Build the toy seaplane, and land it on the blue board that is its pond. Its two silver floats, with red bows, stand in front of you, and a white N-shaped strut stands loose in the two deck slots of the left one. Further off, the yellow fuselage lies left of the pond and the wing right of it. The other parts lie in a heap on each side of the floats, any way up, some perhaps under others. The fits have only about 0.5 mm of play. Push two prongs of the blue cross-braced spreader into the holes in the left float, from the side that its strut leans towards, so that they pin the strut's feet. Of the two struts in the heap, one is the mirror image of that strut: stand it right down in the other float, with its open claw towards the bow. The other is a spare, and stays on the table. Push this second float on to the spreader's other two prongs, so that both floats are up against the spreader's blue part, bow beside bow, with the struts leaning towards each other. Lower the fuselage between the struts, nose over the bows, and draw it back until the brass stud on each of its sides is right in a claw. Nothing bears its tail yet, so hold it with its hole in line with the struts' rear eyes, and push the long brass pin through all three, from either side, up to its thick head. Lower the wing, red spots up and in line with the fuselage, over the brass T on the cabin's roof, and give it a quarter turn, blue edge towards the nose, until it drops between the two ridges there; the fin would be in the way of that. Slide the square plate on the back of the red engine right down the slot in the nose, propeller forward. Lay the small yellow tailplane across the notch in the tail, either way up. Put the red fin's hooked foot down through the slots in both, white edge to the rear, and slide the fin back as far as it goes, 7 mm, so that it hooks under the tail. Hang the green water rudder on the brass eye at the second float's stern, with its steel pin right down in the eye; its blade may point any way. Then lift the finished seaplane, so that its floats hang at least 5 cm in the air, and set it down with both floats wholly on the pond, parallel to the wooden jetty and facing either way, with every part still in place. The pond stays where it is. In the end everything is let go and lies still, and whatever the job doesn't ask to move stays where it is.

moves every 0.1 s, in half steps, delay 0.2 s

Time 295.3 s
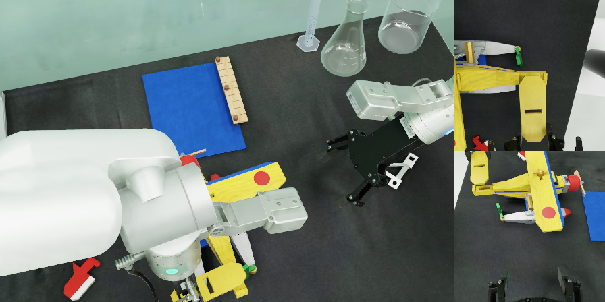C558 R535679347431570482473498596070e617596299 L486678304502600501542500409033e427568271

L522508514499504504490
L516506511
L515506509500504502490
L515506507
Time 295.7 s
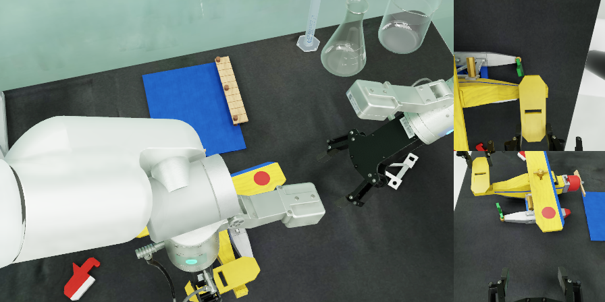C558 R535679347431570482473498596070e617596299 L490679307501600501540500409033e433565274

L511504504
L510504502498502502490e519496508
L511506504e523496508
L511508506
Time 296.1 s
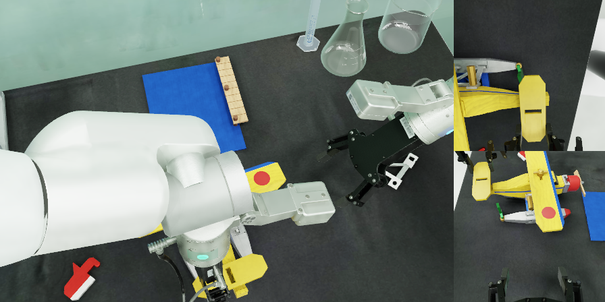C558 R535679347431570482473498596070e617596299 L492679308500600500539500408033e436566276

L505504505
hold
hold
hold
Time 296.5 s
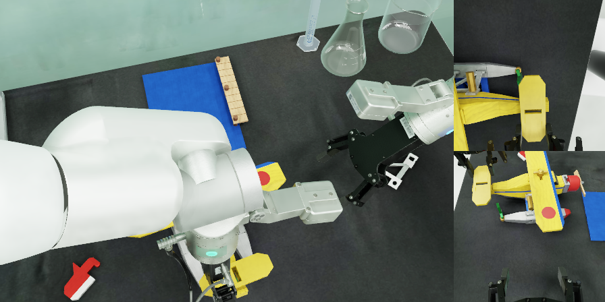C558 R535679347431570482473498596070e617596299 L494680309500600500538500408033e439566277

hold
L500504498
L500506498
L498508500
L498508500
L500508500
L500508500
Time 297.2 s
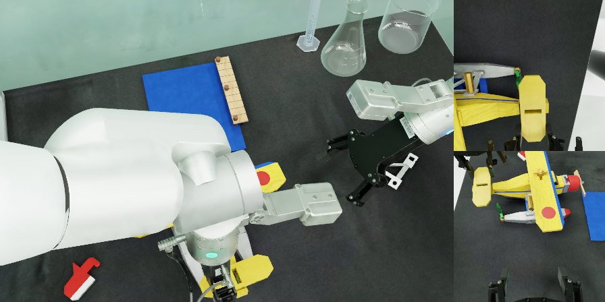C558 R535679347431570482473498596070e617596299 L494681309500600500538500408033e439566278

L500508500
L500506502
L500504500
hold
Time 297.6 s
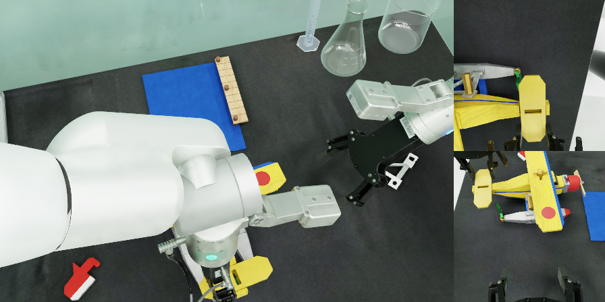C558 R535679347431570482473498596070e617596299 L494682309500600500538500408033e440567278

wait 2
L500502500500502502514
L500500500500502502512
L500500500500500500510
hold
